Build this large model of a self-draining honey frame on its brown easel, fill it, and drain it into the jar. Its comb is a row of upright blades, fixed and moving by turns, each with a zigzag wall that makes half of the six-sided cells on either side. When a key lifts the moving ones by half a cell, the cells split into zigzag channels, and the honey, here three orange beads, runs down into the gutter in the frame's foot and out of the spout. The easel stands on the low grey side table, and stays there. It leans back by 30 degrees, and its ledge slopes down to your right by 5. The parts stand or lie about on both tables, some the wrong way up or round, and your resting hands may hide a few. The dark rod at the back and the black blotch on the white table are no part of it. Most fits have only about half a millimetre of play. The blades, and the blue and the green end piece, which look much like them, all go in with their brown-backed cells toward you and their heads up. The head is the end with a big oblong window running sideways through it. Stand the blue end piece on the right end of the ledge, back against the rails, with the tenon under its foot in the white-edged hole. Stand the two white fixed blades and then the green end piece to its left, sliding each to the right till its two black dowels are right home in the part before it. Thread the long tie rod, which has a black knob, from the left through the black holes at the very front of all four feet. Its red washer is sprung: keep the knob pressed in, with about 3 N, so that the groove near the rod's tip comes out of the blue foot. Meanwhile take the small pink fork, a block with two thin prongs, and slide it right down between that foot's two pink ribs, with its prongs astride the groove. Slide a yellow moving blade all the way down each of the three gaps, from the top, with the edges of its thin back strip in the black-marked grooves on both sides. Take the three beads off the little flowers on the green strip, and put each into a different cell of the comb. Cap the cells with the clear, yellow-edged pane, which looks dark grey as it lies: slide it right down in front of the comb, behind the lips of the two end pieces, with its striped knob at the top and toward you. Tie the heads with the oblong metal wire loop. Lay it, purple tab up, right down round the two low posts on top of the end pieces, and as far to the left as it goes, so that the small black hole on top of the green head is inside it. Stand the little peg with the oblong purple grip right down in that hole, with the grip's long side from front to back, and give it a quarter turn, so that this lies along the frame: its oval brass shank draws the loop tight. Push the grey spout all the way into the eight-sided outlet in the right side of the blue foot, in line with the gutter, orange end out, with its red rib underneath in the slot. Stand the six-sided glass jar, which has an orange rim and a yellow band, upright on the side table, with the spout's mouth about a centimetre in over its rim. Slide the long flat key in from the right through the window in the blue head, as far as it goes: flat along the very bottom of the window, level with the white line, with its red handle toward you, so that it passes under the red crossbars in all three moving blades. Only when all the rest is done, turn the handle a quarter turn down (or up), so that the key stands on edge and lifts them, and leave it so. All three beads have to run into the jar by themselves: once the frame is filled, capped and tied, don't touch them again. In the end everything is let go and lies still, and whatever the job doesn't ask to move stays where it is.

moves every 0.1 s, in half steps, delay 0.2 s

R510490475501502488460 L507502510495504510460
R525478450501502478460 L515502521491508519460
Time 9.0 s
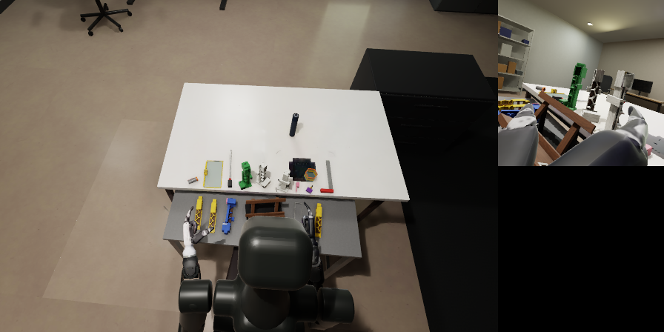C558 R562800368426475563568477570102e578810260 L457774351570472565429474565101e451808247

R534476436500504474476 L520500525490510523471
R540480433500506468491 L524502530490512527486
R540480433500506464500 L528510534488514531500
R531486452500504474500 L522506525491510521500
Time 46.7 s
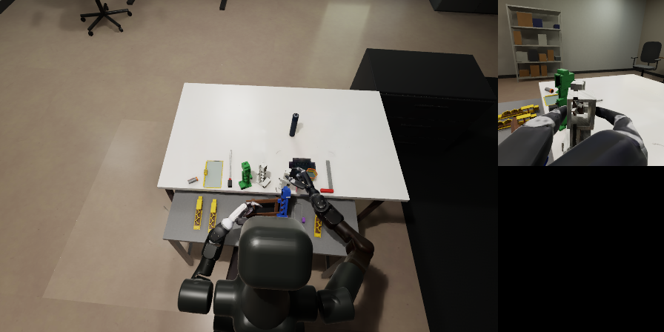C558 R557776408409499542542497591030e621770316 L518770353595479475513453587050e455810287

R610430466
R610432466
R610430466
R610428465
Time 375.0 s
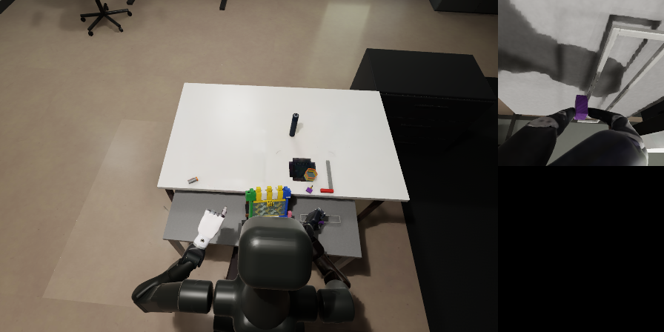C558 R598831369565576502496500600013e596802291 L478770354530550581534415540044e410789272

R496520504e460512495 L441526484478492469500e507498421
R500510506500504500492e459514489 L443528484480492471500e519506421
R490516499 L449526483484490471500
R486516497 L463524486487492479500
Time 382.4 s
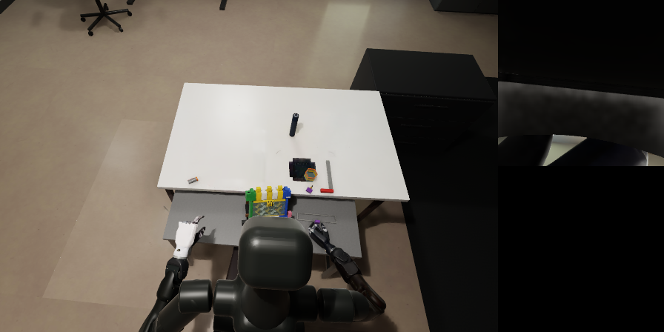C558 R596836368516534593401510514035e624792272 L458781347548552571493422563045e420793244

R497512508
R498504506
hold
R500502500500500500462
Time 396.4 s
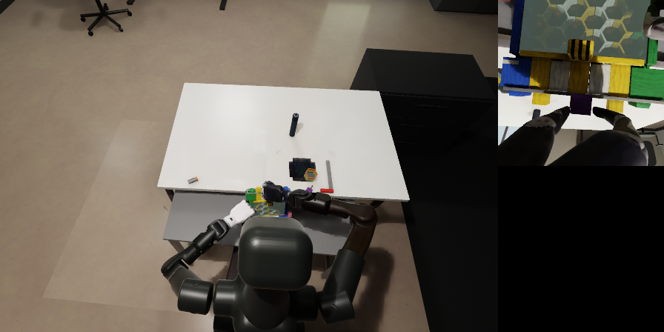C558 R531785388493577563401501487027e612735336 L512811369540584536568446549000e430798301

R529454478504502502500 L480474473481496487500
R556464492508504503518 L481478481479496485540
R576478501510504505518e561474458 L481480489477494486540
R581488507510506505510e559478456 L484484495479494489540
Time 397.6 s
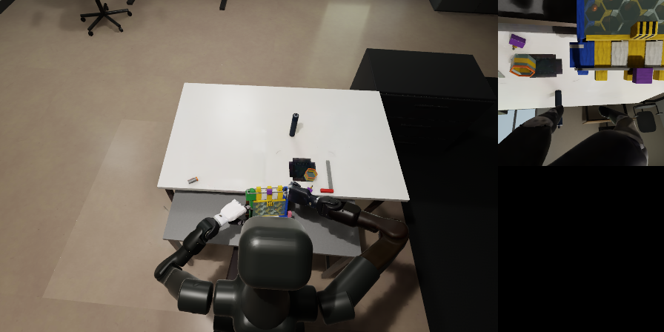C558 R559775387488563577401491492042e634732319 L506799363560580509551453572051e425796298

R565526508508516501500 L490490503487498491500
R569528513514520503500e522546462 L488488503481496489500
R577542511512522503500e521558456 L484488505479494489500
R558546500502516500500 L488492505487496493500
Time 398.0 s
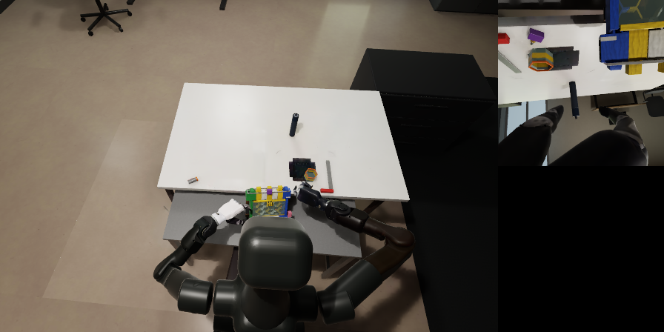C558 R570776390493554584401488500042e638736312 L504797362566575500547459578052e424795298

R546558501500518498500 L488490507487496491500
R547558511508524497500 L488488505479496487500e510508499
R539556511506524498500e493574478 L486488507479496489500e512508499
R524574506502524496500e485588481 L491484509479496485500
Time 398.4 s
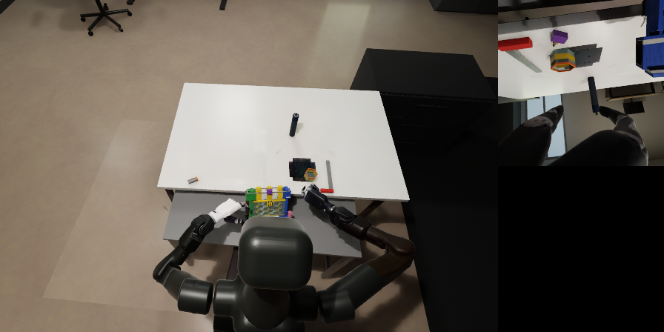C558 R581783393506548588402488513042e639746308 L501794363571570493542465584052e424795298

R520592505500528496500 L490484507477496482500
R510590499496522496500 L491488509481496485500
R494576506498520494500 L491488509481496487500
R491574513499524492500e450588499 L491486509477496486500
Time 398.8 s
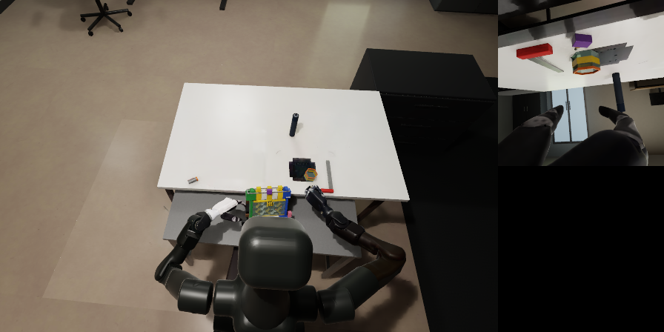C558 R587796394523545586405491530042e635759306 L500792364578561486537474589052e426796299

R483572513500522494500e444594496 L491486511479496487500
R476584506494516496500 L489484515477496486500
R474582508492510497500 L487482517473496480500e517504511
R481554515496508496500 L485482521470494478500e517504511
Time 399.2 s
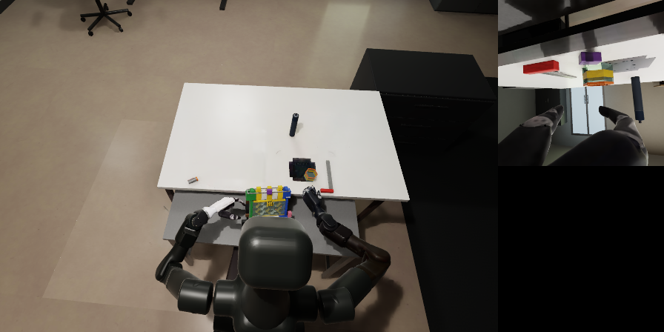C558 R587807398539541582410496544042e628771307 L498789365584549478533485593052e427796300

R485538515498506496500e458546499 L487480521468494478500
R487524511e465542490 L488482523469494480500
R488530501496504500500 L486482525471494480500
R490528495494502500500 L478492530469494486500
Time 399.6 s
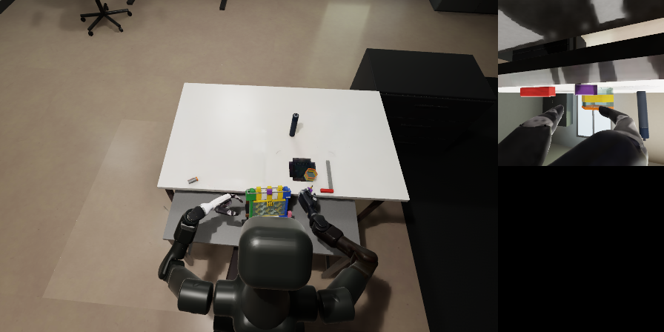C558 R585813402543540581412498548042e621779308 L496785369592527472528501596052e426794302

R496512498 L476494532469494486500
R500504498 L478492534471494486500
R502502498e493516486 L482492533471494484500e474458526
R504502500e493518484 L484492535469494484500
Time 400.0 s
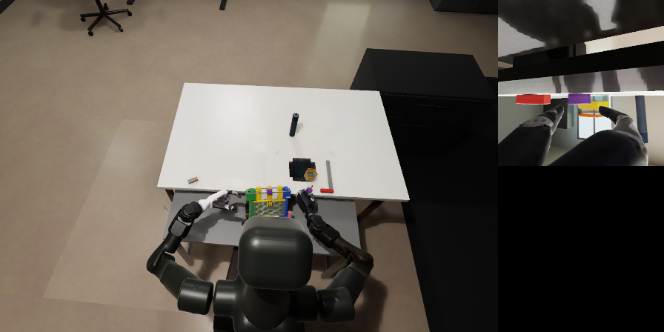C558 R583816402543542580412499548042e618782307 L493782374596507472527519595052e418786307

R498510494 L483492539471494484500
R498508496 L485492541471494484500
R504498502 L486494537473496486500e492468529
R504496502 L490498529483496491500
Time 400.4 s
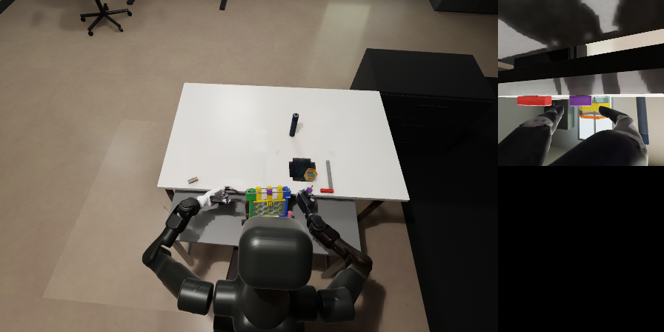C558 R583817401544543579412500548042e617783306 L490780380596487475528536589052e415780311

L492498527490496495500
L495498522489498493500e495476518
Re493512490 L497498518490498495500e493472520
Re491514491 L495500518492498499500
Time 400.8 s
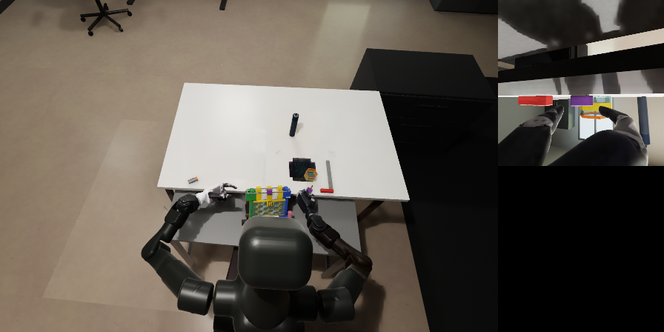C558 R584817401544543579413500549042e617784305 L489780385595477479529544585052e415776315

R498504496 L493496518494498496500
R498504498 L497496516492500495500
L499498512492500495500e495474516
R500496502 L501498508e493476515
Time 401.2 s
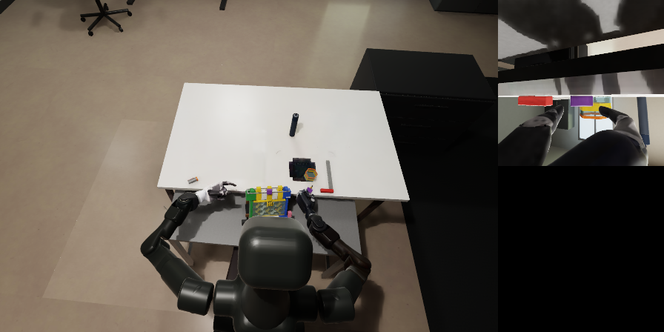C558 R583817401544543579413500549042e616785305 L487780388595474482529548583052e414773317

L498502504
L496498504
hold
hold
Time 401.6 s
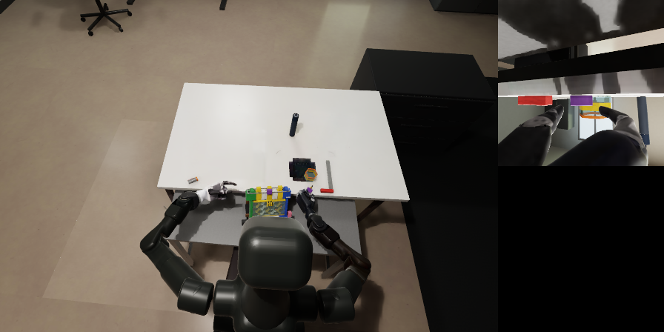C558 R584817402544543579413500549042e616785305 L488780389594472482530549582052e414771319

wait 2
R505502508
R509506513
R513506517
R511502515
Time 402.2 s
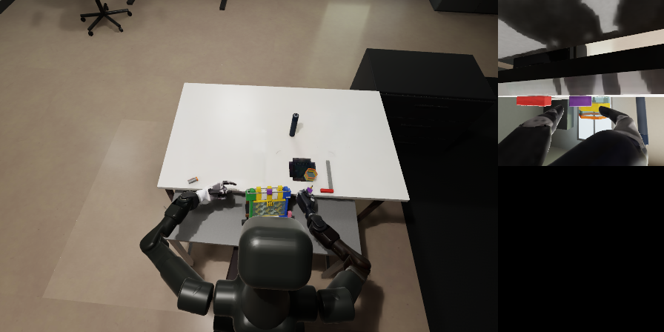C558 R584818402544543579412501548042e616785305 L488780389594472482530549582052e414771319

R507498516
R505500516
R507502516
R505500512e490508499
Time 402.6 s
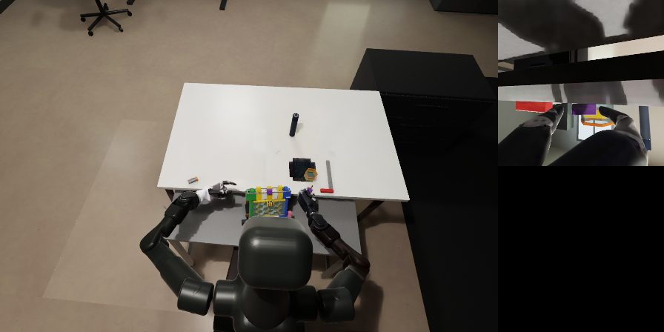C558 R586820404544543579412502548042e615786306 L488780389594472482530549582052e414771319

R502496506e490510497
hold
R496506498500500500460
R500504500500500500460
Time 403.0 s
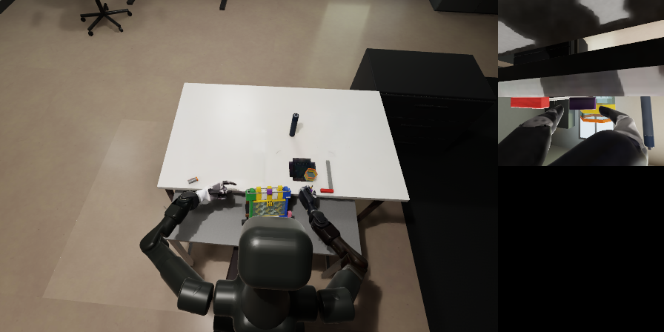C558 R586818406544542579413500549042e614786306 L487780389594472482530549582052e414771319

R500502500500500500478
R502502500500500500478
R502502500500500500478
hold
R504484500
R504466500
R516444499496500506490
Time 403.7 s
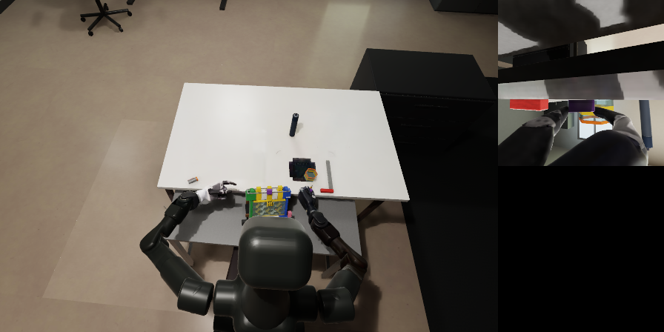C558 R586818406544542579412500548028e615786306 L487780389594472482530549582052e414771319

R534432498493500511490
R550416497487500517490
R554410496481498521490
R550406499479498521490
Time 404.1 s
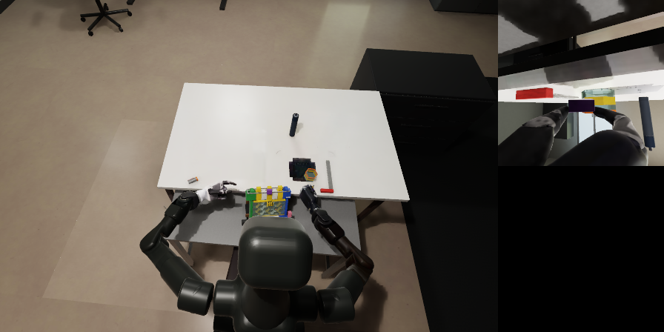C558 R588810404538554575412496548028e621780306 L487780389594472482530549582052e414771319

R544410499477498520490e561402518
R532416500477498520490e552396523
R536410506479500515490
R529408508479502517490
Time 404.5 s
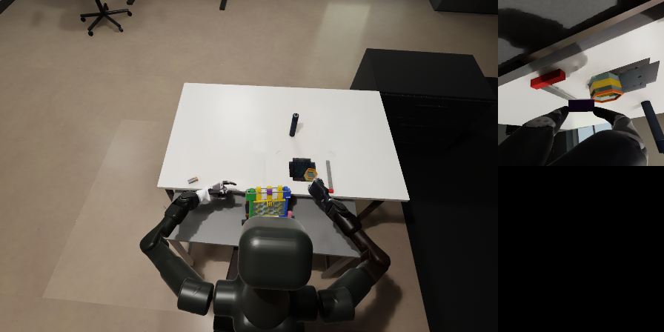C558 R593799401523575561413489547028e630767308 L488780389594472482530549582052e414771319

R518418507475500518490
R506424506473500520490e516392531
R505418508475502518490e512370533
R499406514479504515490
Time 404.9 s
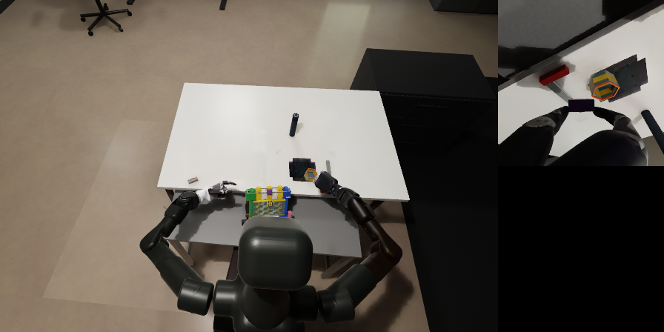C558 R594789399509591541414486550028e634750313 L487780389594472482530549582052e414771319

R491398519481506517490
R475402518481508517490
R467404518481510515490
R449410517483514515490
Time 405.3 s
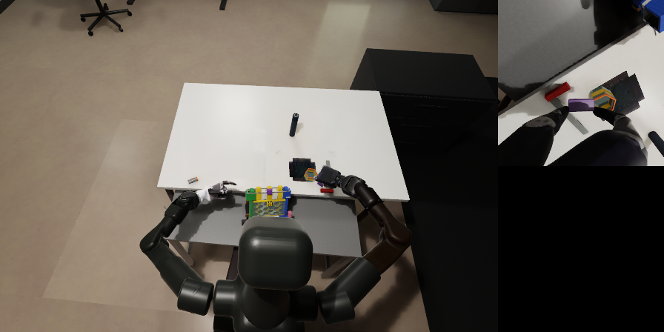C558 R592780398497598518419487557028e632728320 L487780389594472482530549582052e414771319

R437412520485514511490
R421436511481516513490
R420462503477518510490
R442480500486510505490
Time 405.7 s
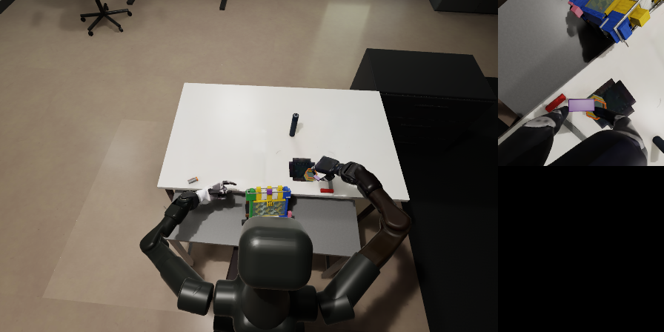C558 R582766399488599503429489570028e626714325 L487780389594472482530549582052e414771319

R438484500488512505490
R430484497480522507490
R438486498486512505490
R430488497488510503490
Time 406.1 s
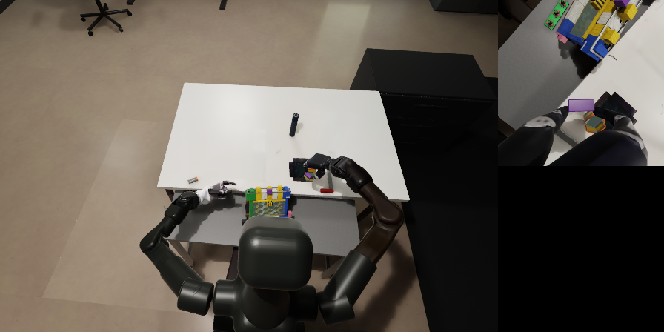C558 R572765399483598491441497581028e619712330 L487780389594472482530549582052e414771319

R424492497482520503490
R430492497486514503490
R422494497486514503490
R420498497482520503490
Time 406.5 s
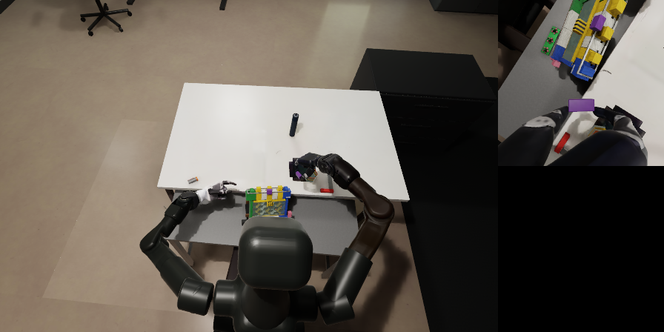C558 R561764399479596484451504587028e612711335 L487780389594472482530549582052e414771319

R428498499486516503490
R422500497486512503490
R418502498482516505490
R416502498484516505490
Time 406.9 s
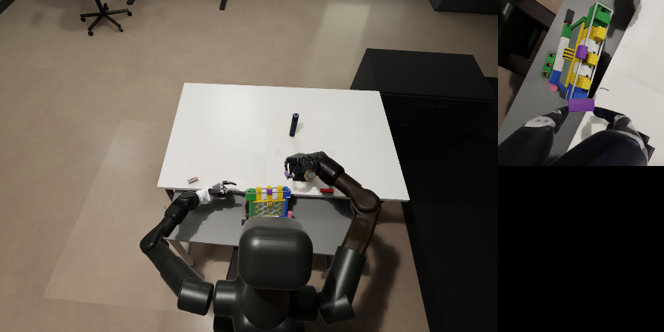C558 R549765399474594476464514592028e601710340 L487780389594472482530549582052e414771319

R414506496484514505490e419488520
R413510494482512505490e413484518
R412504502484512503490
R408506500486512507490
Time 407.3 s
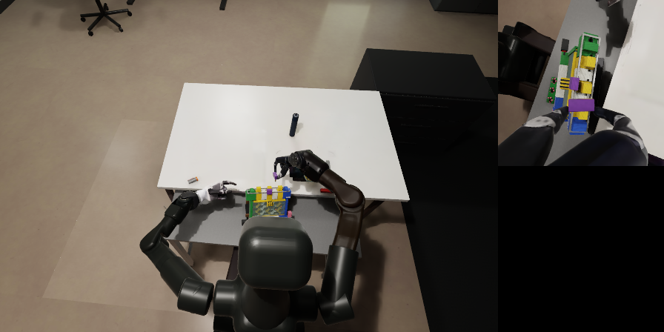C558 R536767399467589468476525594028e588710344 L487780389594472482530549582052e414771319

R408518496484510507490e404504508
R418518498488506505490
R432512497492504503490
R445518490492502503490
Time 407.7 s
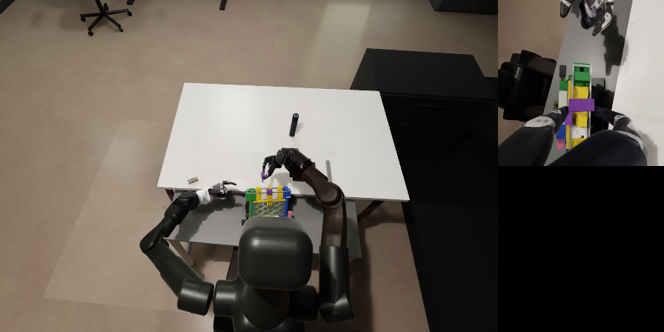C558 R521769400459583463485533593028e573710346 L487780389594472482530549582052e414771319

R459522489492502503490
R467522490494502502490
R473518492
R478514494496502502490e472498496
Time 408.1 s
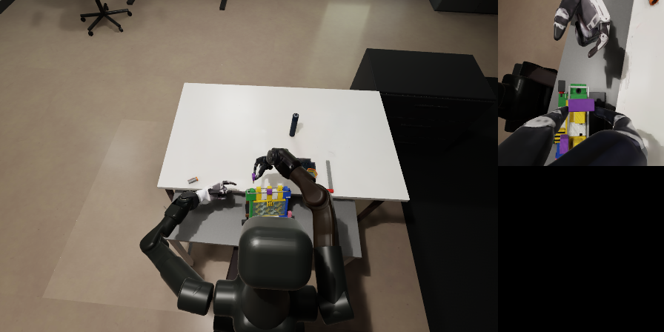C558 R513772399457581461485537592028e564713346 L487780389594472482530549582052e414771319

R482512493e474496496
R482506497
R478502495498498502490
R482504495
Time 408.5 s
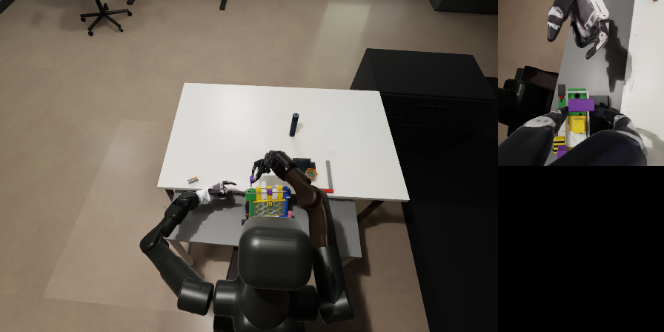C558 R511776398456580460487539591028e560714346 L487780389594472482530549582052e414771319

R484506495
R490504495
R494500496e490492497
R496500496e492490497
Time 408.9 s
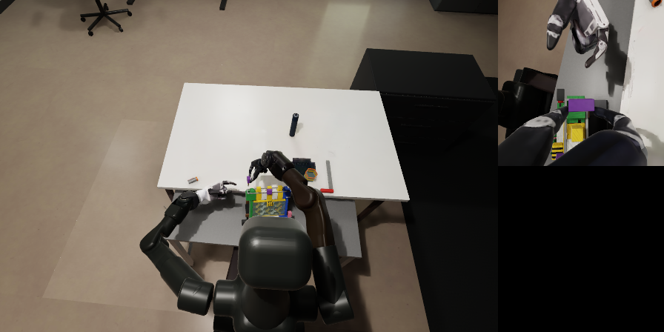C558 R508776398455580460486539591028e558714345 L487780389594472482530549582052e414771319

R496496500
R492492499
R494496498
hold
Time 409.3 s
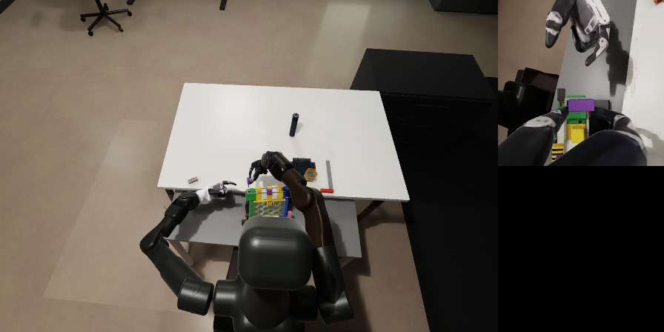C558 R508777397455579458486540591028e557714345 L487780389594472482530549582052e414771319

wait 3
R502506494
R505510492
R507508491498500498490
R510506497e498486496
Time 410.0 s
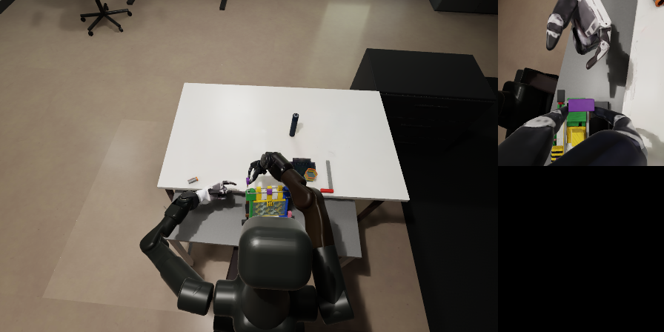C558 R507778396456579458485540591028e557714345 L487780389594472482530549582052e414771319

R508510495e494484496
R506510496502500496490
R499508492
R502506496
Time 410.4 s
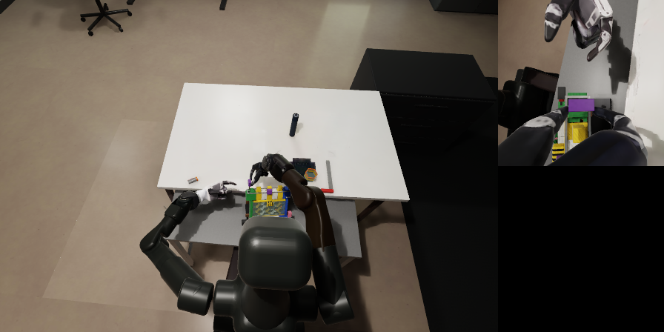C558 R509780396456579458487540591028e557712345 L487780389594472482530549582053e414771319

R502502498
hold
hold
R502502500
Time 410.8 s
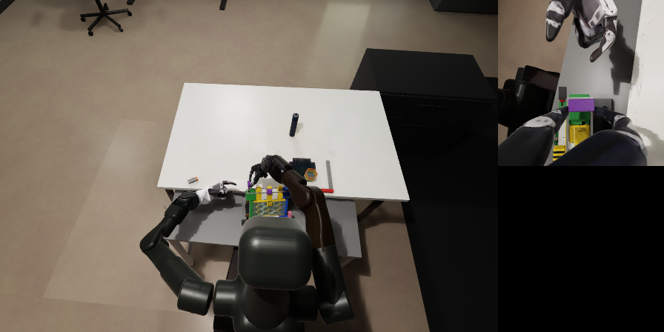C558 R509780395456580458486540590028e557712345 L487780389594472482530549582053e414771319

R502504498
R502506498
R502504498
R502506498e488490495
R504506498e486490495
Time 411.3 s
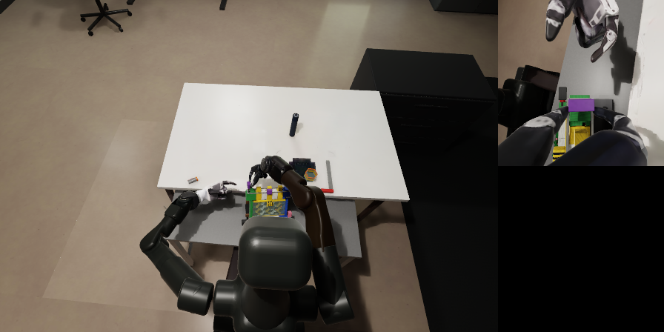C558 R509781394457580458486540590028e557711345 L487780389594472482530549582053e414771319

R500504498
R494506494
R498508494
R500510494
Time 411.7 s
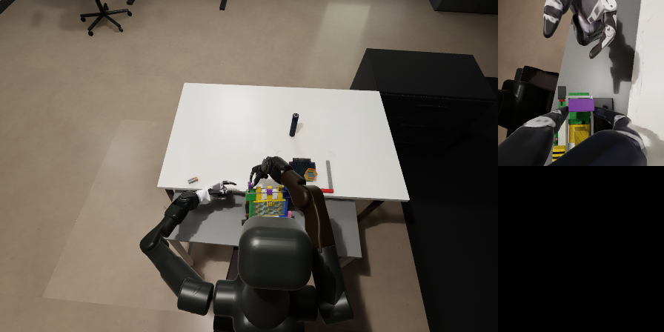C558 R509782394456580459488540591028e556710344 L487780389594472482530549582053e414771319

R499510492
R499510492
R499510492
R499510492
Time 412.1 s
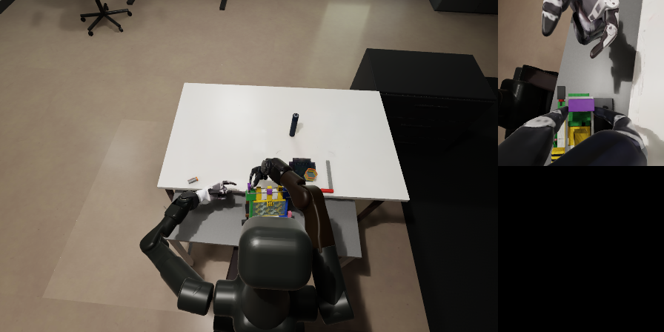C558 R509784393457580459487540591028e556710344 L487780389594472482530549582053e414771319

R502506494
R500504496
hold
hold
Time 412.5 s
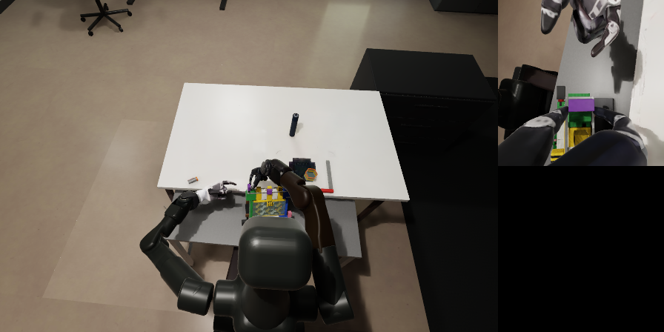C558 R509784393457580459487540591028e556711344 L487780389594472482530549582053e414771319

R500502500499486508490
R500500502499474514490
R502502504499472518490
R502504504501472518490
R500506500499472518490
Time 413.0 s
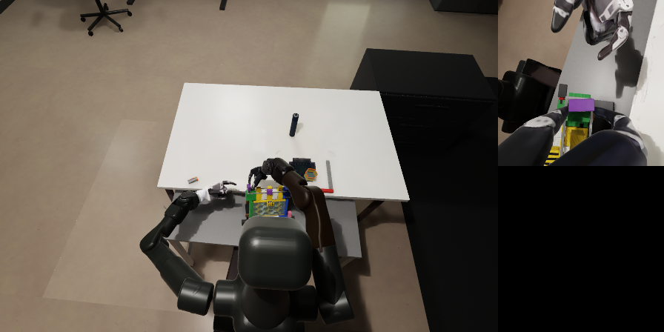C558 R509784393458577452471538588028e558714345 L487780389594472482530549582053e414771319

R498506500499472518490
R500510502499474516490
R498514500499476516490
R498516498499486508490
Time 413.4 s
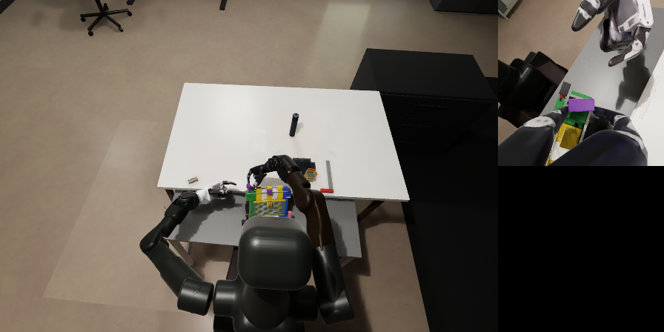C558 R509783393458572444449533580028e559724346 L487780389594472482530549582053e414771319

R496518496
R493514492
R498508496
R500504498e506496502
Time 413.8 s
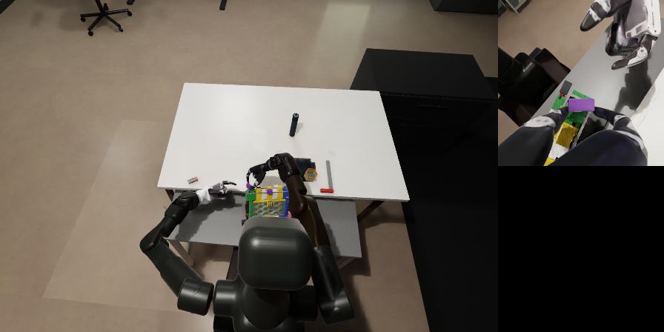C558 R509784394459570442444531577028e556733346 L487780389594472482530549582053e414771319

R498504496e506492502
R498502498e508490501
Re508490503
R500504498
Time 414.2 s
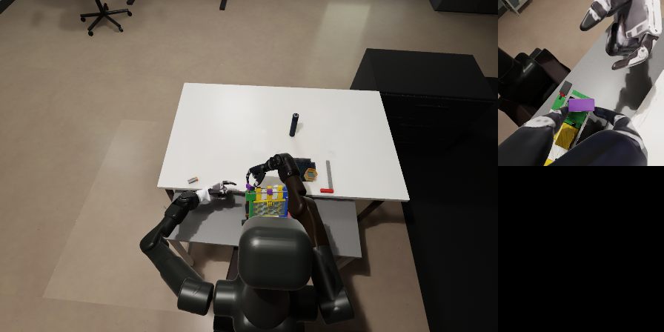C558 R509784394459570442443531577028e555734346 L487780389594472482530549582053e414771319

R500506498
R502506500e518482505
R504506500502500500490e520478505
R504504500e520476505
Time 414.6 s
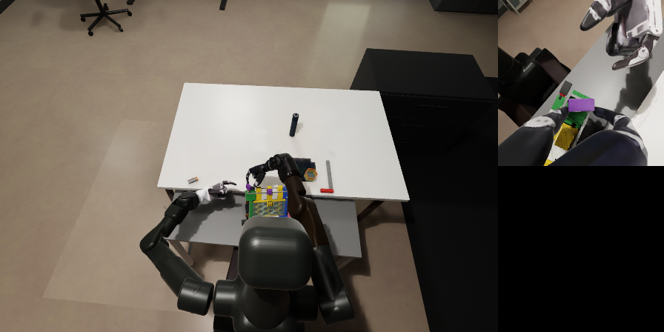C558 R509784393459570441443531576028e556734346 L487780389594472482530549582053e414771319

R500500500
R500500500
hold
hold
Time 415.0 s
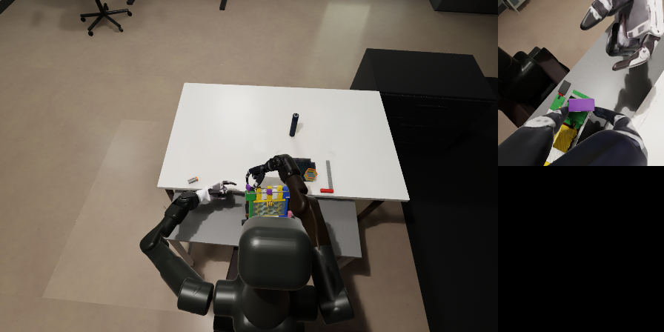C558 R508785393459571442442530576028e557732346 L487780389594472482530549582053e414771319

hold
hold
R500502500500500500522
R500502500500500502522
R500502500500500500514
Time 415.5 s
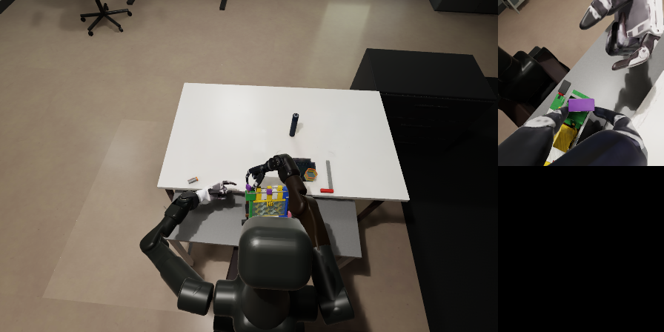C558 R508785394459571442443530576028e556733346 L487780389594472482530549582053e414771319

R502500502500500500505
R502498502
Re506494502
hold
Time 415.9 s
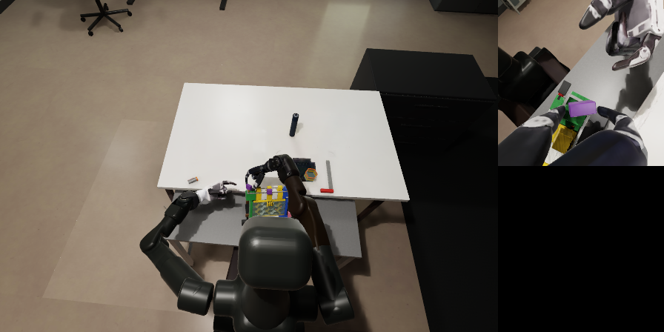C558 R508785393459570442443530576038e556734346 L487780389594472482530549582053e414771319

R502498502
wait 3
R509488509
R517478515
R523468516502502502500
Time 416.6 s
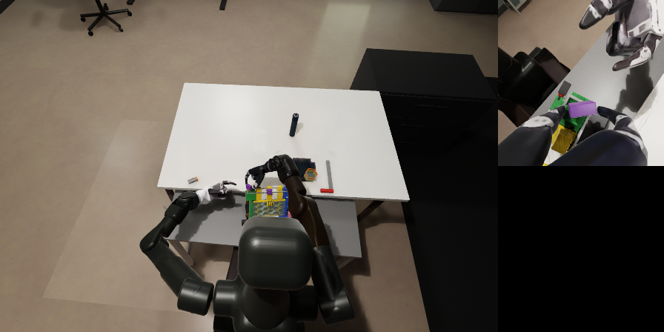C558 R509785393460570442443530576038e556734346 L487780389594472482530549582053e414770319

R529464512 Le491474509
R541466487504508498540 Le489468511
R552470466510514495540 L498502502
R563464454509514491521 L498496504
